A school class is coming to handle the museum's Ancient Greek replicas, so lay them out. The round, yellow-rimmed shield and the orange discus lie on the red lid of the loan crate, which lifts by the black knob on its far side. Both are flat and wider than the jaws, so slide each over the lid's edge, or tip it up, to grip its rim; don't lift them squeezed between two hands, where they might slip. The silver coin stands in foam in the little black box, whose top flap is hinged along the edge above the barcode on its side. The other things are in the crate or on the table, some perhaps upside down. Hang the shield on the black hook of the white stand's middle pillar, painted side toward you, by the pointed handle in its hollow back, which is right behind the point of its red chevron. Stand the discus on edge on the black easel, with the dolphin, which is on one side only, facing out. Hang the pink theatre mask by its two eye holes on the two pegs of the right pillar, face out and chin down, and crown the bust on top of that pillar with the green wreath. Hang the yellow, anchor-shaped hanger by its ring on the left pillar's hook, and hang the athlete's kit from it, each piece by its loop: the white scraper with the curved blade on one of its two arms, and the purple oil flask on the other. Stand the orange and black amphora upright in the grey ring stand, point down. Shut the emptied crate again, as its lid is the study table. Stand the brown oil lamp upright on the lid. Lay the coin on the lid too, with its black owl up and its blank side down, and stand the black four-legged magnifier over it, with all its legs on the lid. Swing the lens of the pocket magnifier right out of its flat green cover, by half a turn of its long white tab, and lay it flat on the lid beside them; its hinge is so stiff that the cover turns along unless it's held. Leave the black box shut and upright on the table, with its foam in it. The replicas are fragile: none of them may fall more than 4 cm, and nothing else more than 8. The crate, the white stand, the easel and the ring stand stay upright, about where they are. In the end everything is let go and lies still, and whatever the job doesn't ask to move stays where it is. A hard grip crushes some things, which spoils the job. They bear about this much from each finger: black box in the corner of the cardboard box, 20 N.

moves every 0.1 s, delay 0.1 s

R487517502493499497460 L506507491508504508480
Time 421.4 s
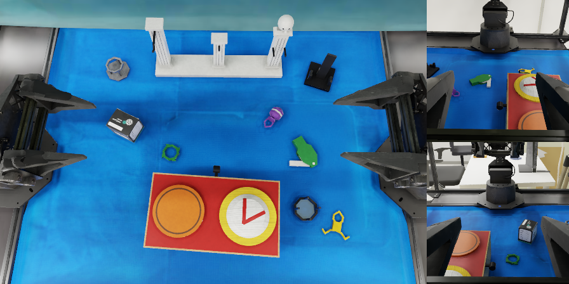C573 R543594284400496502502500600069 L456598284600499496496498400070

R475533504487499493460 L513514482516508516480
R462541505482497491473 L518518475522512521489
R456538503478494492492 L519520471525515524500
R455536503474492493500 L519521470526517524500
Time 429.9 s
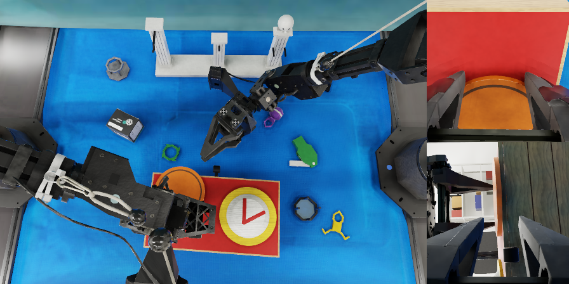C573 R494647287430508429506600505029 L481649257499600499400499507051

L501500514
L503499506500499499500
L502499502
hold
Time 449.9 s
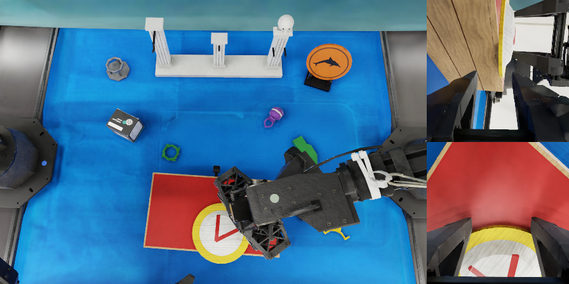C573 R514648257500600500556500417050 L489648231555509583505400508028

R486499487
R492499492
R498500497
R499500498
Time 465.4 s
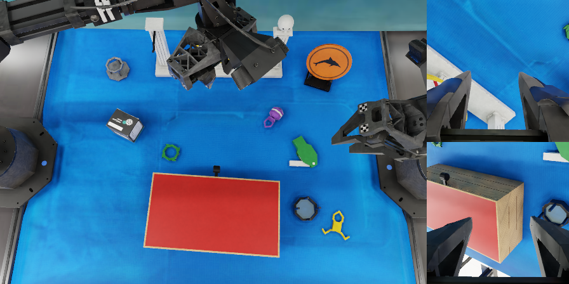C573 R555622286442581504581558490050 L501625315508599486422497438040

L498532441489539499500
L498535440489539499500
L497536440489538499500
L497545448491529500500
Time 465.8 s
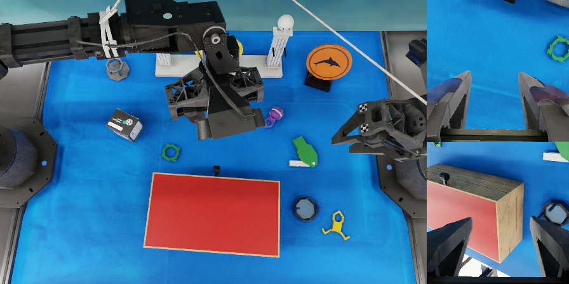C573 R555622286442581504581558490050 L501632295503596473402498483040

L497550457493520501500
L499535476495510501500
L501517490497503501500
L501509497
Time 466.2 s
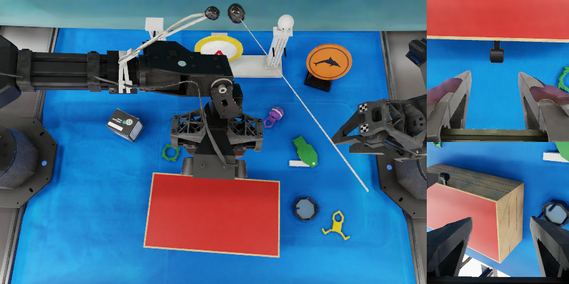C573 R555622286442581504581558490050 L501642283499595467400501505040

L500510498
L499510498
L499510498498501502500
L499510498498501502500
L499509498498501503500
L499509499
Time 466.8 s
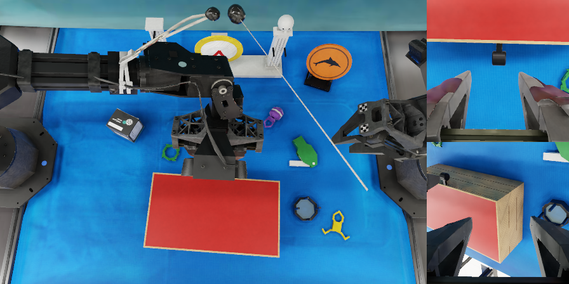C573 R555622286442581504581558490050 L501642283499594467400501506040

L499505500
hold
hold
hold
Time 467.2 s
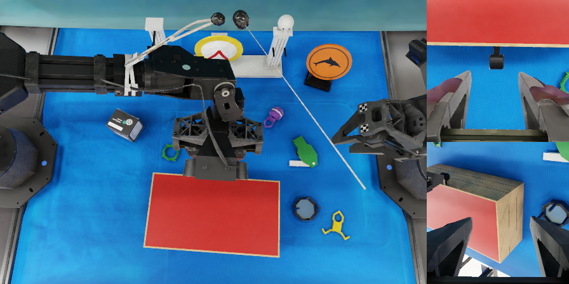C573 R555622286442581504581558490050 L501644282497594466400499506040

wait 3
L499510496
L496522492500500502500
L495527490
L494527489
L497515491
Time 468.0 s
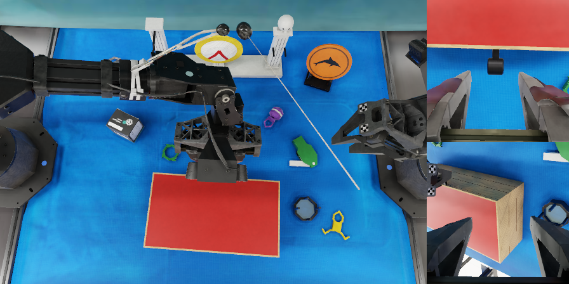C573 R555622286442581504581558490050 L501650282497594465400498505040

L500504494500501499500
L500500496
L499499496
L498499496
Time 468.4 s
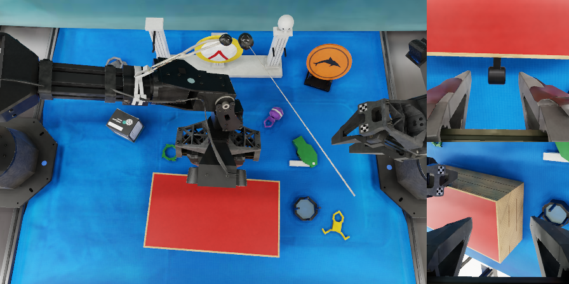C573 R555622286442581504581558490050 L501652281497594465400499505040

L498500496
L498499497
L498499497
L499498499
L500497500
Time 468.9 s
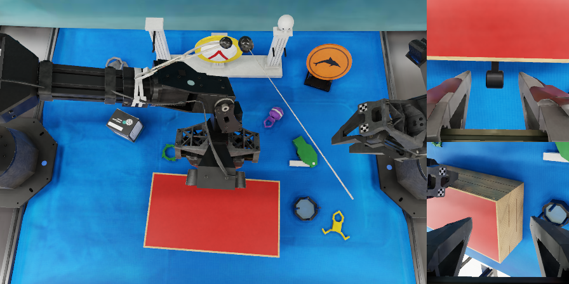C573 R555622286442581504581558490050 L501653280496594465400498505040

L500497500
L500497499
hold
hold
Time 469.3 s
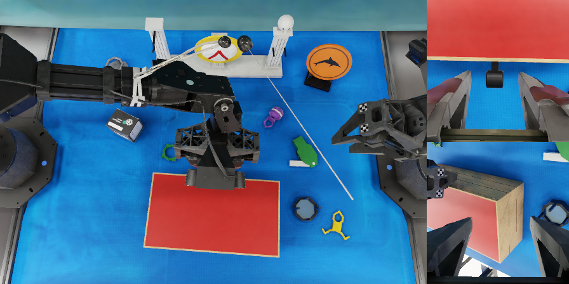C573 R555622286442581504581558490050 L501652280497594465400499506040

hold
L500500500500500500494
L500500500500500500494
L500500500500500500488
L500500500500500500488
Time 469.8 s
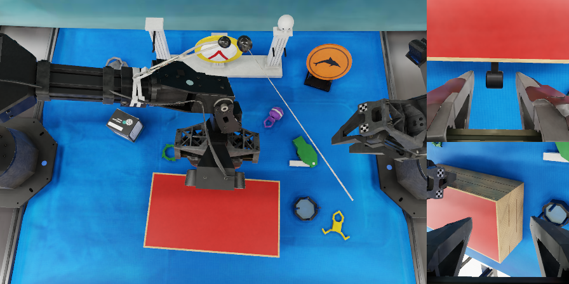C573 R555622286442581504581558490050 L501652280497594465400499506033

L500500500500500500488
L500500500500500500488
L500501500500500500488
L500500500500500500491
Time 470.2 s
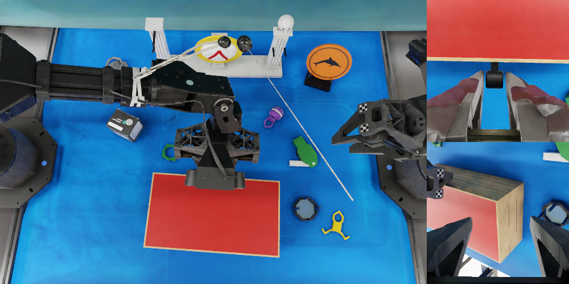C573 R555622286442581504581558490050 L501652280497594465400499506015

L500501500500500500493
L500500500500500500495
L500501500500500500495
L500500500500500500504
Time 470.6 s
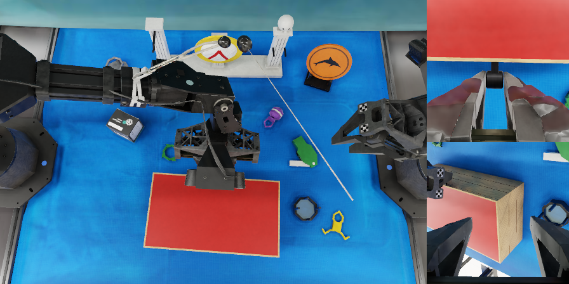C573 R555622286442581504581558490050 L501652280497594465400499506013

hold
hold
hold
L502480499498499499490
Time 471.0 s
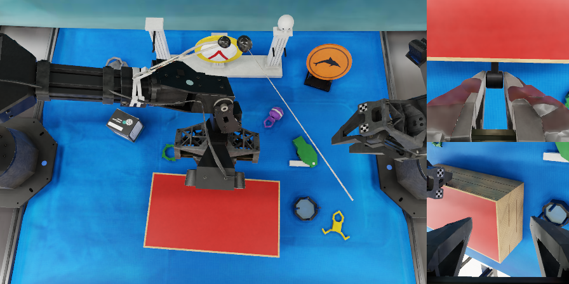C573 R555622286442581504581558490050 L501652280497594465400499506013

L504459497496499499490
L503444488493500499490
L502439480492501499490
L501441472492500499490
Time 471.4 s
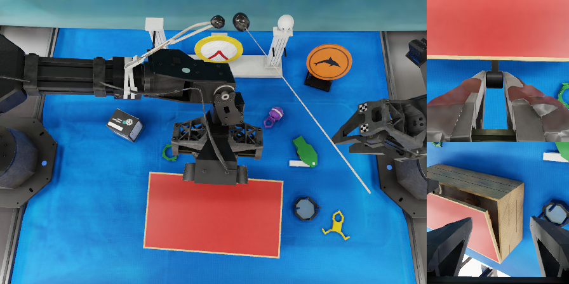C573 R555622286442581504581558490050 L500641278496592461400499506013

L500443466492500498490
L500448460492500498490
L500452455492501498490
L499459449493501499490
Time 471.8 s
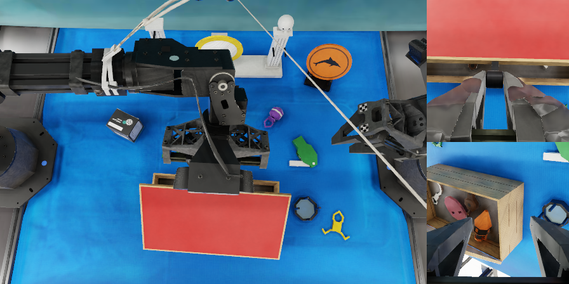C573 R555622286442581504581558490050 L500624268496588453400499505013

L499464446494501499490
L498473442494501499490
L498481440494501499490
L499491439495501499490
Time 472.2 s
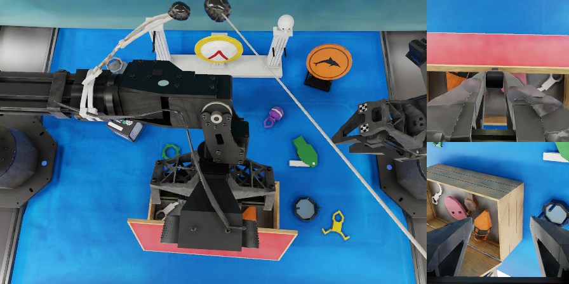C573 R555622286442581504581558490050 L499614251496585447400498506013

L499498438496501500490
L498507439496501500490
L498513440497500500490
L497525445499500501490
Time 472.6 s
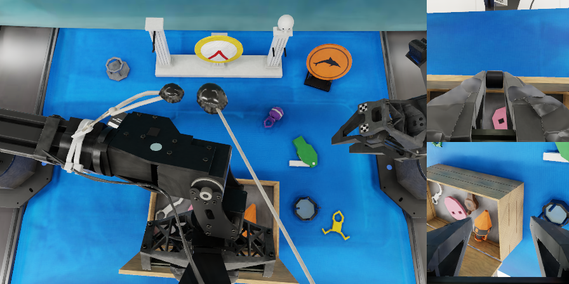C573 R555622286442581504581558490050 L497613231496583444400499506013

L495534447499500502490
L496538454
L496540459
L499526475
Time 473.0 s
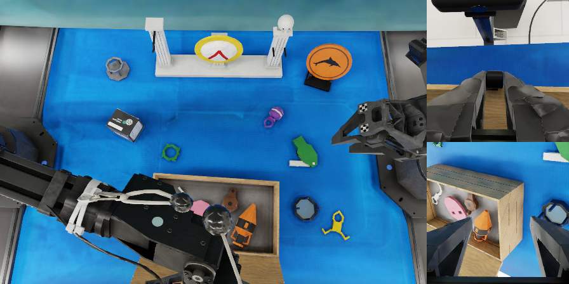C573 R555622286442581504581558490050 L496622213496582443400499506013

L502511489500500500490
L503502497
L503503498
L503503498
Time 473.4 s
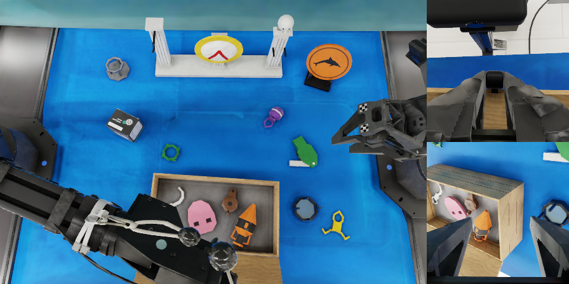C573 R555622286442581504581558490050 L496626210495582443400499506013

L502502498
L502502498
L502503498
L502502498
L502501499
hold
L502499501
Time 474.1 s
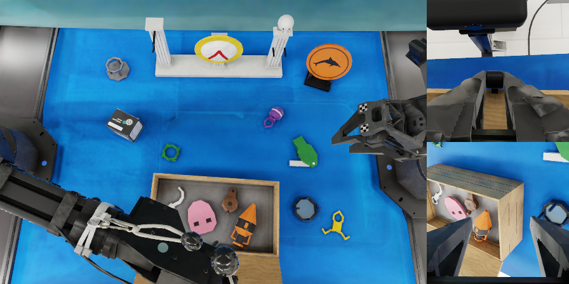C573 R555622286442581504581558490050 L496627209495582443400498507013

L502499501
L502499501
L502498501
L502498501500499500532
L501499500500499500532
L501499500500499500523
L499501501500500500505
hold
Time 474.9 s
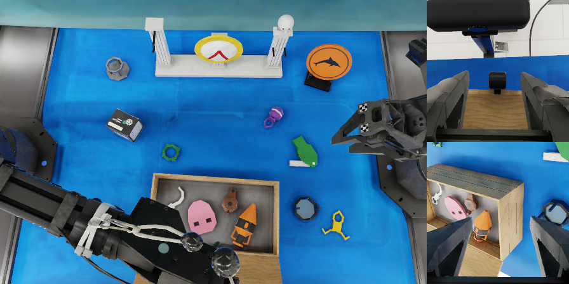C573 R555622286442581504581558490050 L496626209496582443400499506043

hold
L499501501
hold
L499501501
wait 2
R506517486499501492489 L501487508
R513534473498503484489 L504474516499499499500
R518546461498504477493 L504467522
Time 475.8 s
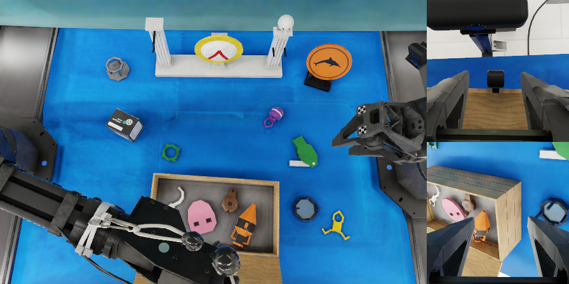C573 R555625283446584503583554486043 L496626210494582443400497507043

R521550459499505475500 L503463524500497497500
R519547457499505476500 L488476532502495498500
R515542455498505477500 L475492540505492500500
R516544456498506477500 L467500547506490500500
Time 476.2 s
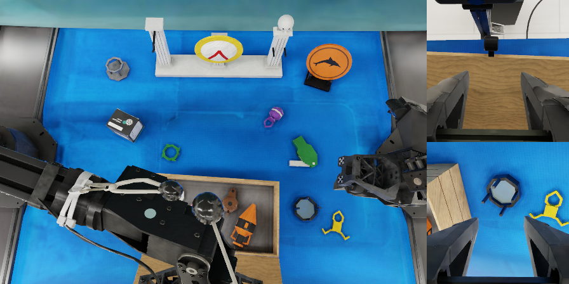C573 R561640267472596502594528479039 L493618219496583445400498503043

R516546456497507477500 L465502551507488499500
R517551471499505482500 L465503552506488497500
R517554485500504487500 L465503553506488495500
R511534496500503493500 L465505552506487494500
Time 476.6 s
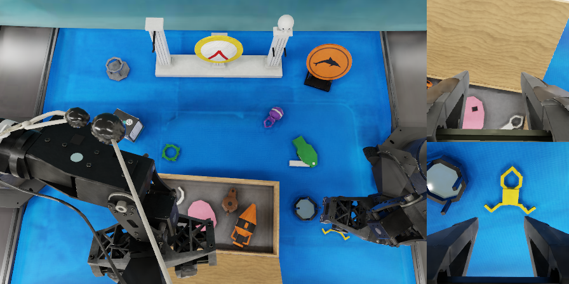C573 R565657254496600500596504473039 L481619237505587451401500489043

R504513500500503498500 L465506552506487494500
R503502501 L465507552506487492500
R503501502 L466508553507486492500
R504501502 L466509552507485491500
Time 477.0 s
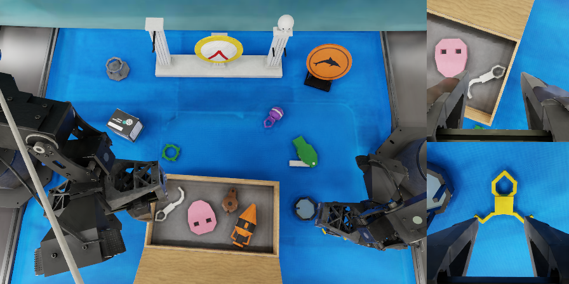C573 R566663252499600500596501472039 L468619255521589459404511474043

R504501502 L467510552507484490500
R504501502 L467510552507482488500
R504501502 L467511553507481487500
R504501502 L470511549507481488500
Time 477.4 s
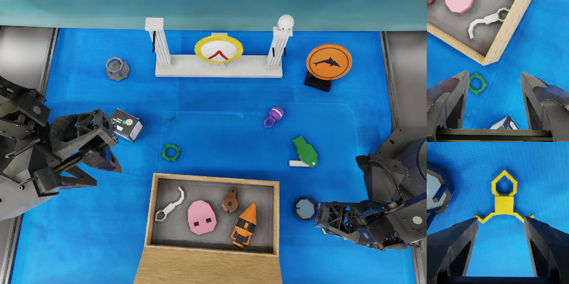C573 R566663252499600500596501471039 L455620273542586473414529458043

R504501502 L473511546508481489500
R502500502 L485508528505489494500
L497505512502495498500
L503505503
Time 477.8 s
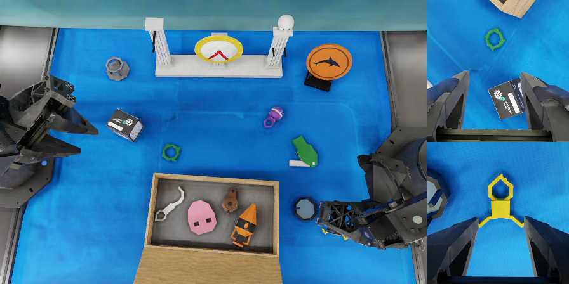C573 R567663253500600500596501471039 L447621287559580488429544446043

L503506501
L503507501
L502507501500500503500
L502507501500500503500
L502507501500500503500
L502506500499500503500
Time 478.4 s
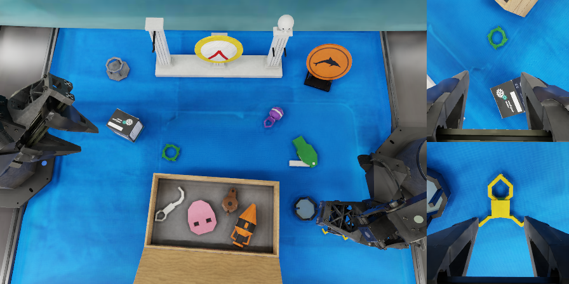C573 R567663253499600500596501471039 L447621287559580489429545446043

L502504500
L501502500
hold
hold
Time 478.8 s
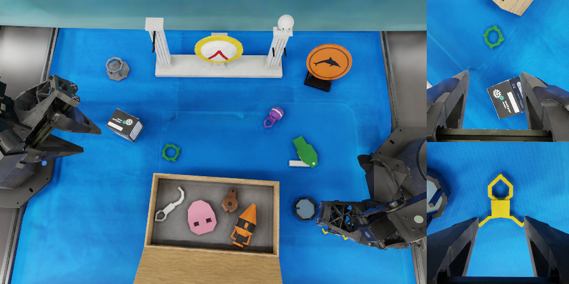C573 R567663253499600500596501471039 L447622287557581488428543445043

hold
R502511502500500499500
R504523504501500498500
R504523503
R503517503
R502512502
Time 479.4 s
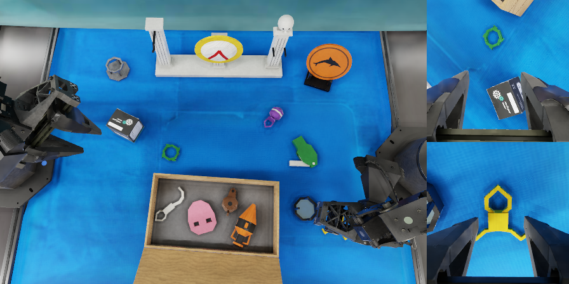C573 R568669253500600501596500471039 L447622287557581488428543445043

R502511502
R499505500
R497501498500500500500
R497500498
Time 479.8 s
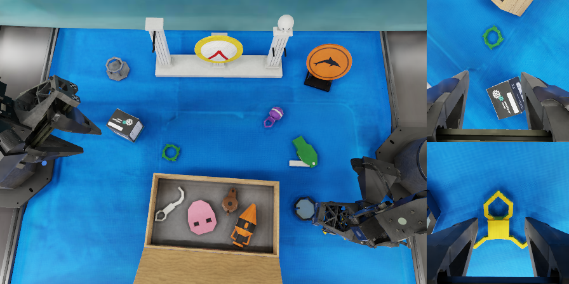C573 R567671253500600501596500471039 L447622287557581488428543445044

R497500499
R498500499
hold
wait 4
R500500500500500500462
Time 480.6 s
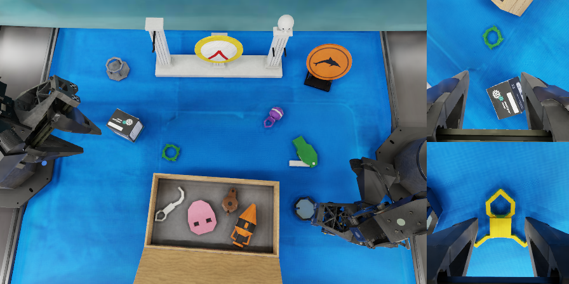C573 R567671253500600501596500471039 L447622287557581488428543445044

R499500500499500500462
R500500500499500500477
R500500500500501500484
R500500501500501500484
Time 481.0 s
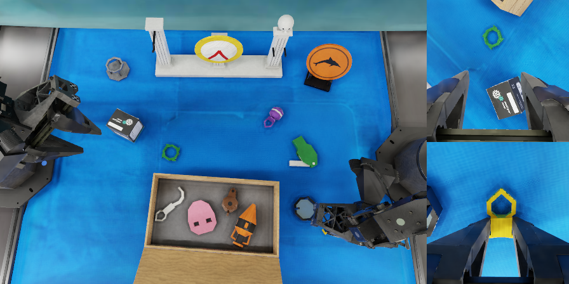C573 R567671253500600500596500472017 L447622287557581488428543445044

R501500501500500500484
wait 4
R496481501500500501490 L486489501501499500500
R491463502500501503490 L472479502501498499500
R477455511502498508490 L462474503501496499500
R466458521505496511490 L459476503500495500500
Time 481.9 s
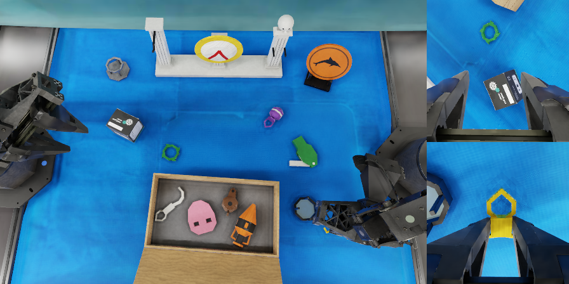C573 R565664254498600501596502471017 L441618287557581489428543446044

R458460530510494512490 L473488501500497502500
R453461534512494513490 L487499499
R452462535515493512490 L496502498
R451464535516493510490 L498502498
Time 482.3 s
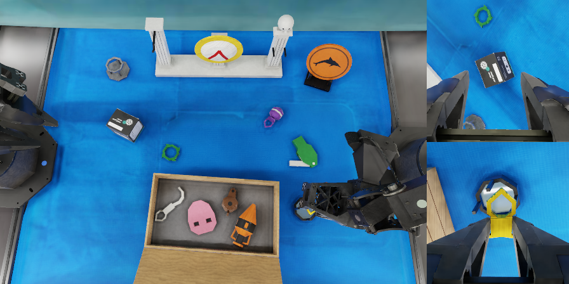C573 R551651264484598512596518479017 L433614288557582492430543443044

R450464536518493508490 L499502499
R450464536519493507490 L499502499
R449465537521494506490 L499502499
R448467538522494504490 L499503499
